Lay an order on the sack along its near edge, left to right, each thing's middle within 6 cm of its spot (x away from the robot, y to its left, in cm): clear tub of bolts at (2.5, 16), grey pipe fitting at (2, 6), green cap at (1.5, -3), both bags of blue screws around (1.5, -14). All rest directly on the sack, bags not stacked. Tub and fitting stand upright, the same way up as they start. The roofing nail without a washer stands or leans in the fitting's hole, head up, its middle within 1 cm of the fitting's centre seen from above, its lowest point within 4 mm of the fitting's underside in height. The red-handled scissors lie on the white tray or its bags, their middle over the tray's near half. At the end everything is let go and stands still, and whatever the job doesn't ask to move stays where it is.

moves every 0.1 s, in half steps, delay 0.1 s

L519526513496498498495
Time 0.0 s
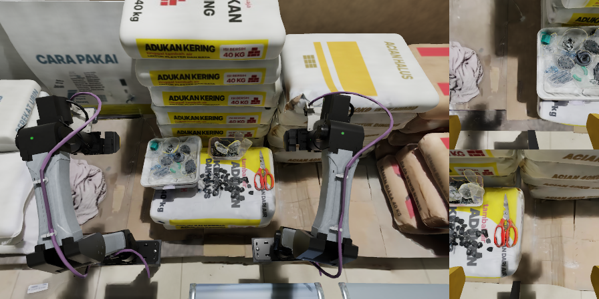C561 R572664350498587549600502500093 L407663349498587549600505497093

L539550524492496498495
L574592542484492493486
L593612557482488491488
L603618565485482489483
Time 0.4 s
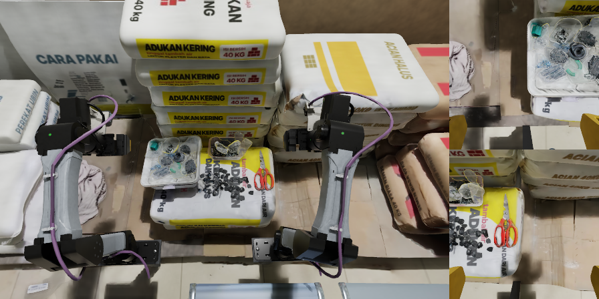C561 R572664350498587549600502500093 L416673352501591542600502493081

L605612567487478485489
L607608569491476486483
L609610571491476484488
L607620571489476483485
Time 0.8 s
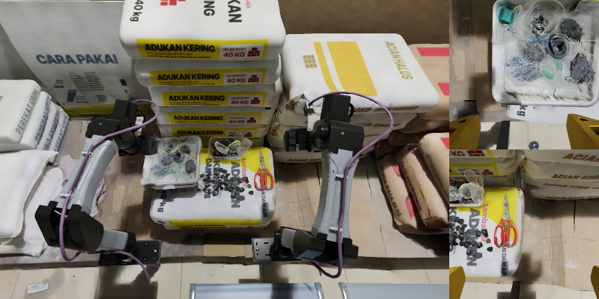C561 R572664350498587549600502500093 L434693360505595530600496496059

L605628571489476483490
L583624562493480486492
L563618553497484488500
L540598542500488490500
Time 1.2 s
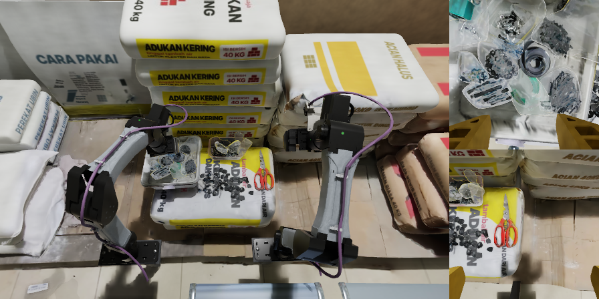C561 R572664350498587549600502500093 L448714370507597522600492505045

L528580535502492490500
L523550523504496492500
L517526513502498492500
L516512505500498494500
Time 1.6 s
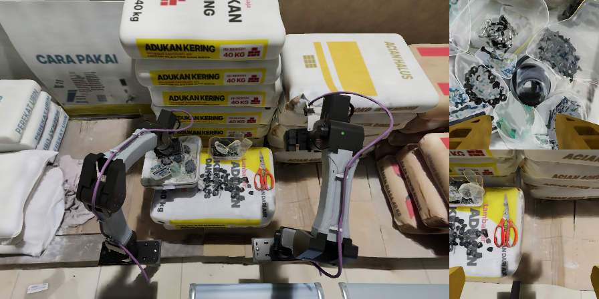C561 R572664350498587549600502500093 L450725374508597523599490508045

L512510499
L510512495
L510512495
L510512495
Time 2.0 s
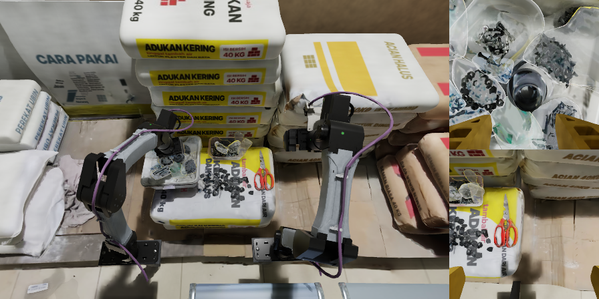C561 R572664350498587549600502500093 L451725375508596525599489509045

L510512493
L510512493
L510512493
L510512493
L508512492
L508512494
L506510494
L504508494
L504508496
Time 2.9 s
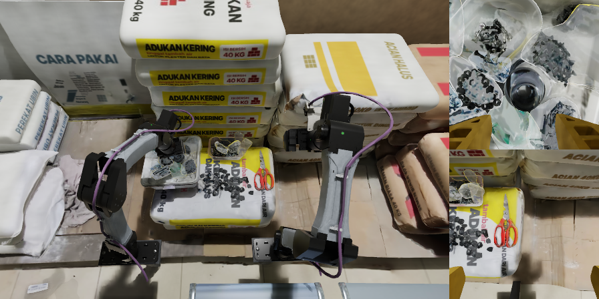C561 R572664350498587549600502500093 L452726375509597524599489509045

L504508496
L504508496
L504508496
L504508496
L502506496
L502504496
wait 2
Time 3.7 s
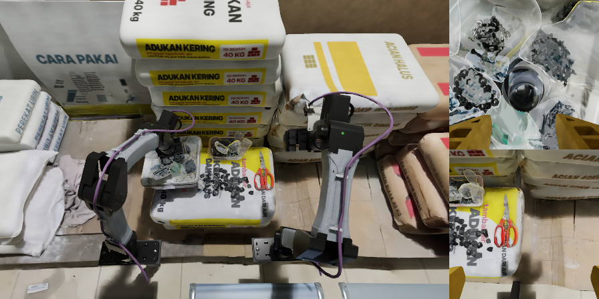C561 R572664350498587549600502500093 L452727375510597523599488509045

L498520500
L498540502
L500546506
L503540514502500500500
L505526516
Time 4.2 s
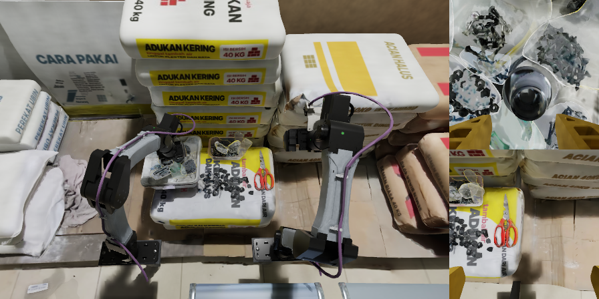C561 R572664350498587549600502500093 L452733374509597521599489509045

L505518516
L503514510
L502514506
L500508502
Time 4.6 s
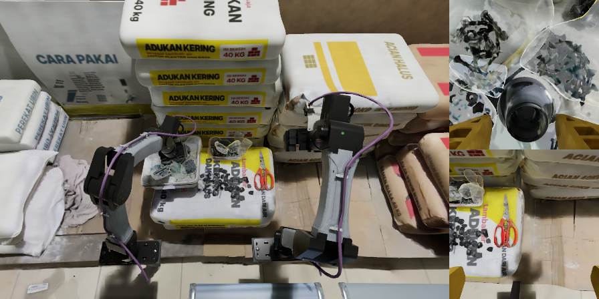C561 R572664350498587549600502500093 L453736376510597523599488509045

L498504500498500500500
L500498502
L500494506500500500500
L500492506502500500495
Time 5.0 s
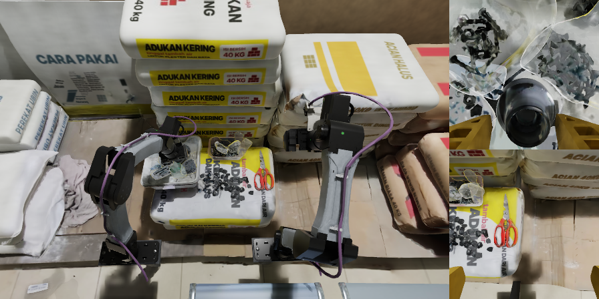C561 R572664350498587549600502500093 L453737376510597523599488509045

L500490506502500500495
L500490506502500500492
L500490506502500500492
L500490506502500500492
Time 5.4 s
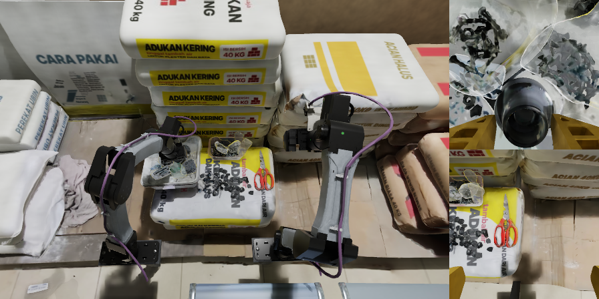C561 R572664350498587549600502500093 L453737376510597523599488509037

L500490506502500500492
L500490506502500500492
L500492504500500500492
L500492504500500500495
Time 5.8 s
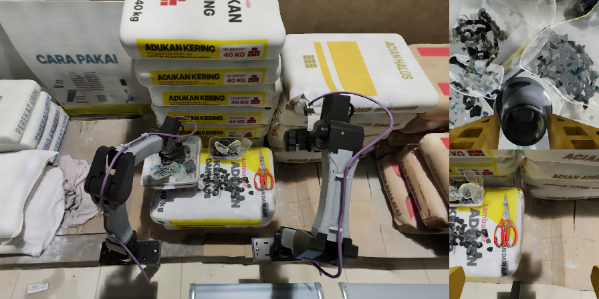C561 R572664350498587549600502500093 L453737376510597523599488509032

L500492504502500500495
L500492504502500500506
L500492504
L500492504
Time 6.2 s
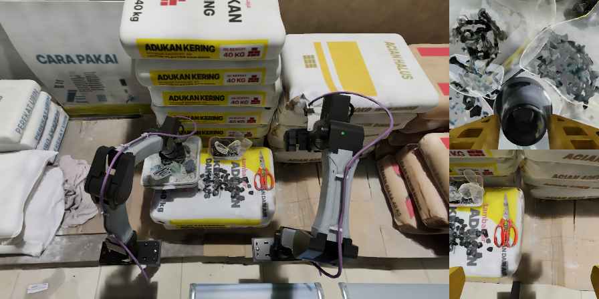C561 R572664350498587549600502500093 L453737376510597523599488509032

L500492504
L500492504
L500492504
L500492504
L500492504
L500492504
L500494504
L498496502
L498496500
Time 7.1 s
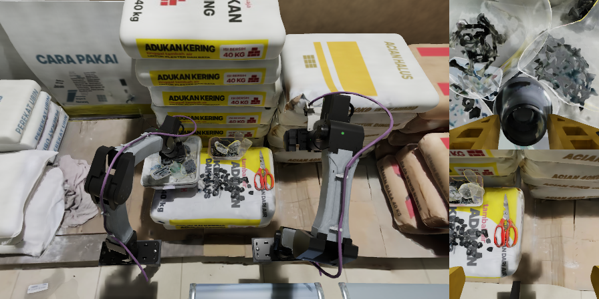C561 R572664350498587549600502500093 L453736377510597524599487509032

hold
hold
L496498498
L496498498
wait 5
L498456496
L498414494504500500500
L506396466506504504500
L511398434505508510500
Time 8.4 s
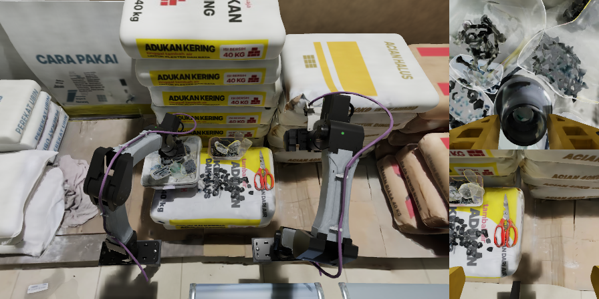C561 R572664350498587549600502500093 L453731376510597524599487509032

L539436394503516516500
L557478367499520522500
L562512349497520524500
L559524351499518526500
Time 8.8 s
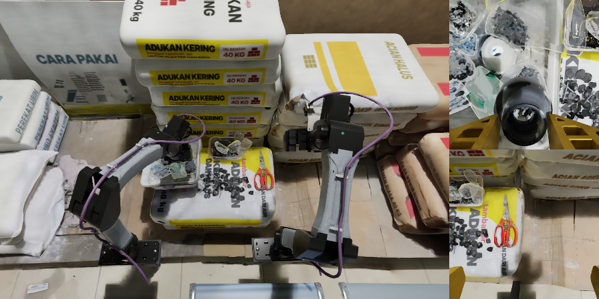C561 R572664350498587549600502500093 L465717362511595529599490495032

L558526373511506521500
L563526395521498515500
L562564413522494509500
L567598431520494503500
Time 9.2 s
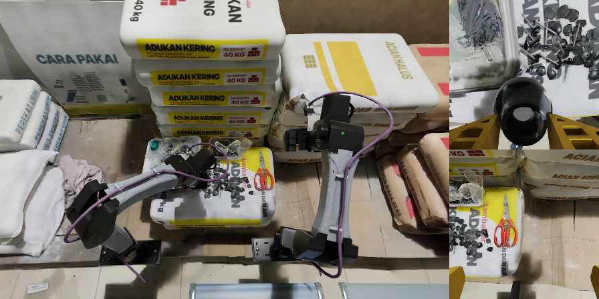C561 R572664350498587549600502500093 L478719341507596528598498482032

L556620453516494499500
L548632466512496499500
L525612485510498500500
L508590496510498500500
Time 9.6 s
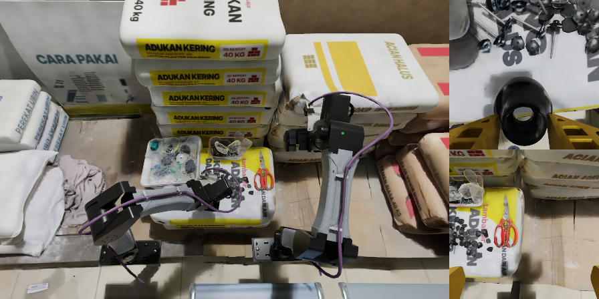C561 R572664350498587549600502500093 L488736327505595531597502477032

L498568506508498502500
L490560505508498504500
L486552503506498506500
L480548501506498506500
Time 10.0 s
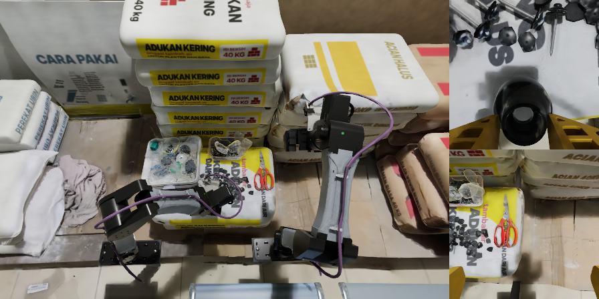C561 R572664350498587549600502500093 L490744326505595531597502477032

L478542501506498508500
L478540501506498508500
L480534501506498508500
L480530501506498508500
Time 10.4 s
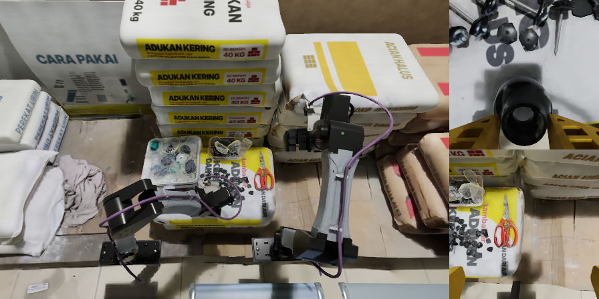C561 R572664350498587549600502500093 L490747326505595532597502477032

L480528501506498508500
L480528501506498508500
L478528499504498508500
L478526499504498508500
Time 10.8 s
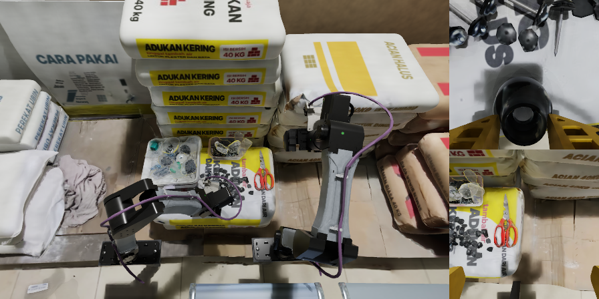C561 R572664350498587549600502500093 L490747326505595532597502477032

L478526499504498508500
L478526499504498508500
L478526499504498508500
L478526499504498508500
L482522499504498506500
L490512502
L498504504
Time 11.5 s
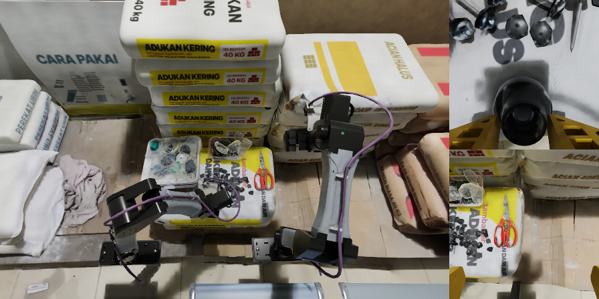C561 R572664350498587549600502500093 L488750326502595532597506477032

L498504502
L498504502
L496502502502498502519
L496502502502498502519
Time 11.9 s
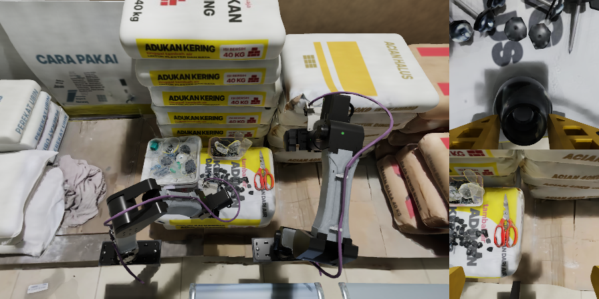C561 R572664350498587549600502500093 L488750326503594533597505477035

L496502500500498502512
L496504500
L496504500
L496504500
L498460502504498500500
L500416506508498498500
L489366513508502498500
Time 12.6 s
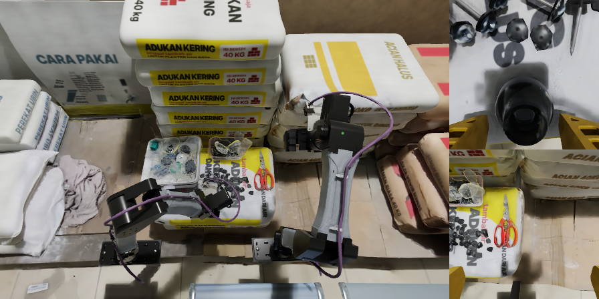C561 R572664350498587549600502500093 L487750326502594534597506478050

L483326521506504496500
L447342551508512492513
L404382573508520492513
L365428591508528496516
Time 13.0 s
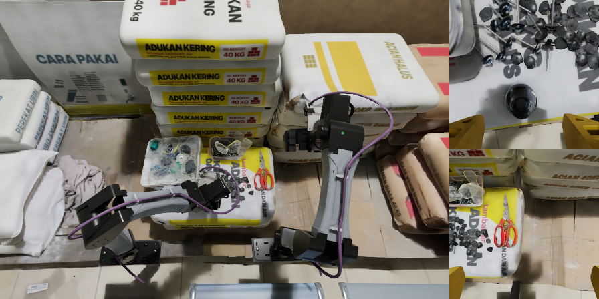C561 R572664350498587549600502500093 L486727332510591541597499478059

L361456591508540496509
L381476592506550492509
L407482602509558482505
L420484612515562475500
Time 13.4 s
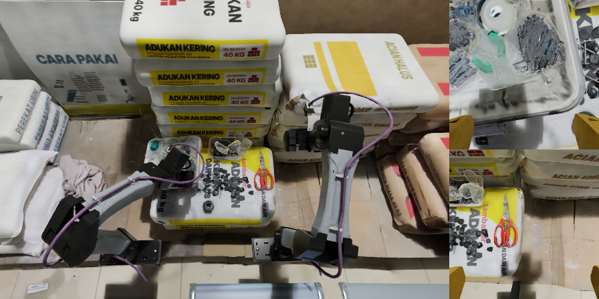C561 R572664350498587549600502500093 L458721350510590542597501475074

L424484618519566471500
L428484625524568467500
L433470641532570464500
L475484637536562468500
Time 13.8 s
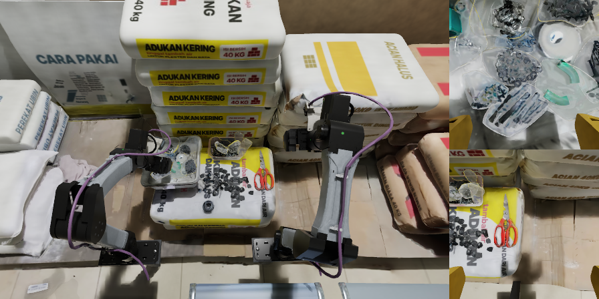C561 R572664350498587549600502500093 L437726366525589537592491461075

L514510621533554472500
L552524583527542479500
L563522563523530483500
L552492549523520485500
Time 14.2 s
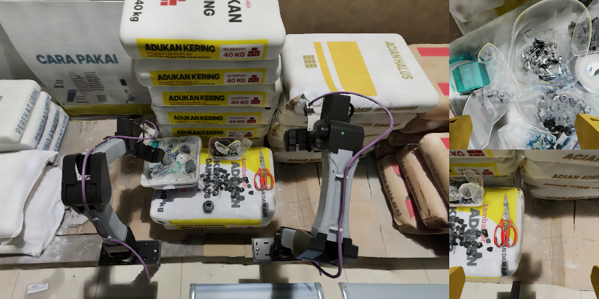C561 R572664350498587549600502500093 L433734381538585536583486445075

L538470544523516485500
L524462537521512487500
L520464531519510487500
L519466529517510489500
